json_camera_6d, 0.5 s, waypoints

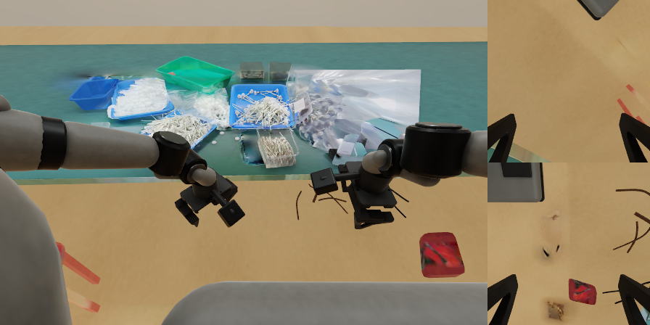R 239 95 524, 0 66 75, -1 -75 66, 89. L -86 125 610, 0 71 70, -73 48 -48, 90. Base. Camera 621, 0 -70 -72
{"right": {"position": [0.239, 0.095, 0.524], "rotation": [-1.000, 0.002, -0.006, -0.006, -0.749, 0.663], "gripper": 0.089}, "left": {"position": [-0.086, 0.125, 0.610], "rotation": [0.682, 0.515, -0.519, -0.731, 0.482, -0.484], "gripper": 0.090}, "base": [0.000, 0.000, 0.000]}

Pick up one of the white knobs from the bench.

{"right": {"position": [0.239, 0.095, 0.524], "rotation": [-1.000, 0.002, -0.006, -0.006, -0.749, 0.663], "gripper": 0.089}, "left": {"position": [-0.086, 0.125, 0.610], "rotation": [0.682, 0.509, -0.525, -0.731, 0.479, -0.485], "gripper": 0.090}, "base": [0.025, 0.002, 0.000]}
